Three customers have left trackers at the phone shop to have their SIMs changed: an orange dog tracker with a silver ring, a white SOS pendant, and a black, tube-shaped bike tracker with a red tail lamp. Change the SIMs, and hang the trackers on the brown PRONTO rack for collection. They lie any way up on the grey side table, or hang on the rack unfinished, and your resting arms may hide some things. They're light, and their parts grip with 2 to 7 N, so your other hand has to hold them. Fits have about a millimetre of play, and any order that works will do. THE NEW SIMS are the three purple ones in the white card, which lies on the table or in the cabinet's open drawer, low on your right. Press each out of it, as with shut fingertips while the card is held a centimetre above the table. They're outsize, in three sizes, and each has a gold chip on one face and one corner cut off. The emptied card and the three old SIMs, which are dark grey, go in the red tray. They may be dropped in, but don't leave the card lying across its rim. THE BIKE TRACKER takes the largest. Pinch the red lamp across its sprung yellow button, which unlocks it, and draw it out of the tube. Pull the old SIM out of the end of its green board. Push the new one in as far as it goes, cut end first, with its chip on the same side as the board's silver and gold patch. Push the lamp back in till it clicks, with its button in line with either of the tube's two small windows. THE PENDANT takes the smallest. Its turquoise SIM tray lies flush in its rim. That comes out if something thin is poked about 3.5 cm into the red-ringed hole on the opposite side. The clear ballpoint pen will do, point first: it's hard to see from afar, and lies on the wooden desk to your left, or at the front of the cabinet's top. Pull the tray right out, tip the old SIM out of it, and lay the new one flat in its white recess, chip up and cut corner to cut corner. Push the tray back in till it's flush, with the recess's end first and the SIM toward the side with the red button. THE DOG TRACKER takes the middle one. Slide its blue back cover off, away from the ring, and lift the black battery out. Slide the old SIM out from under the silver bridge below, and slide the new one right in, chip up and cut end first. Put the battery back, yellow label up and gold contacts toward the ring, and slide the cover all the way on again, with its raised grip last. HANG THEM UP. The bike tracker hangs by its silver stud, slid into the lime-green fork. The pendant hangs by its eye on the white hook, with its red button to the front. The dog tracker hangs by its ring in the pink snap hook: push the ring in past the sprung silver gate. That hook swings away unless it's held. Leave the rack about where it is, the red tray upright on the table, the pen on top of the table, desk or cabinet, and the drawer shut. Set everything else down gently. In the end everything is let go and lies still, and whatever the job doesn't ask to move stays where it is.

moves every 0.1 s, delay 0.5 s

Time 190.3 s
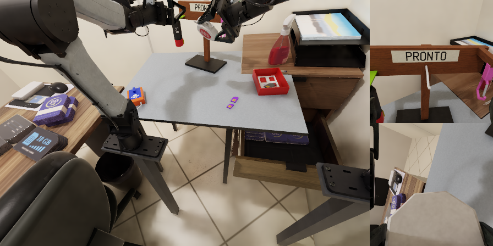C547 R513557401424543549556582516079 L489543424573511568568496427098

R499506498495494506490 L511501474501500493500
R494496497499494504490 L512508471501500492500
R493486498503495504490 L515511464500501492500
R493485499504496503490 L510508475499500493500
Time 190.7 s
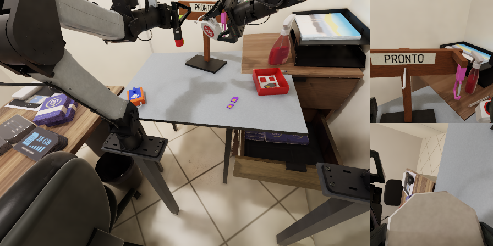C547 R517557402419536546546588510079 L494542413575505566566495425098

R494487499503496502490 L507515484499499493500
R494488499503496502490 L508527487499499493500
R494488499503496502490 L510538486497501495500
R494488499503496502490 L509539490494500497500
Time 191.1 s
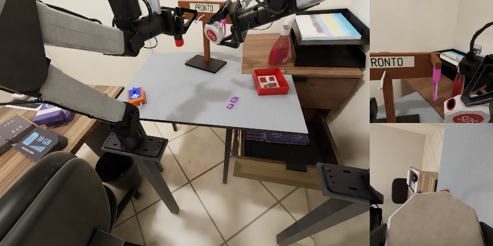C547 R518561402417535543541591505079 L498543401578497563562495422098

R494488499503496502490 L512527499496499497500
R495488499503496502490 L515517505498499497500
R496489500503497501490 L515514509498498498500
R497492501503498501490 L513512508498498499500
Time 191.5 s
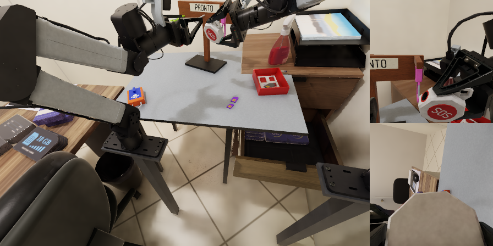C547 R518560402417534543540591505079 L502547393579487560560494420098

R498496501 L511507507499498498500
L510503507
L511501507501499498500
L509498506
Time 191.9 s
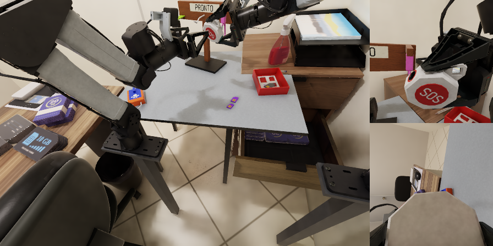C547 R518559402415533541539592507079 L506554392580485559558493419098

L506498506500499499500
L503499504499499500500
L502498504
L502497504
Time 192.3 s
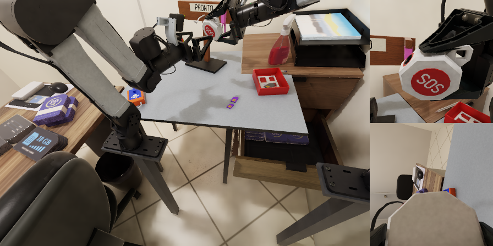C547 R517557402414531541538592509079 L508558394579485559559492420098

L503495503
L503495502
L503495502
L503495502
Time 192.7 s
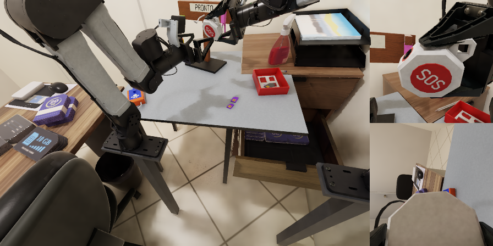C547 R517557402414531541538592509079 L509560394579486559559492420098

L502494503
L502496503
L501497502
hold
hold
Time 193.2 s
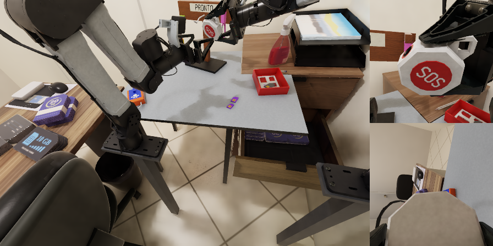C547 R517557402414531541538592509079 L509560394579486559559491420098

hold
hold
L509499505500500501500
L515497509
